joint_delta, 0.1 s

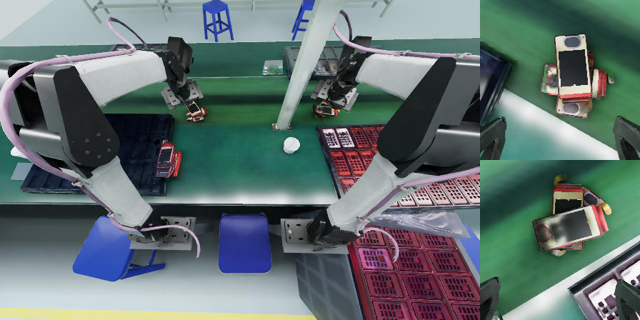R joints -9 115 89 -34 12 18, 487 -369 132, 46 -28 -84, -51 -86 1, 90. L joints -11 115 93 -43 -21 -36, 481 224 140, 46 27 -85, 49 -87 -1, 81. Camera 22 -20 558, 41 3 -91, 2 -100 -2

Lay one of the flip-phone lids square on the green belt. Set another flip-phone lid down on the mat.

R502527532517519521500 L495532536497480474499
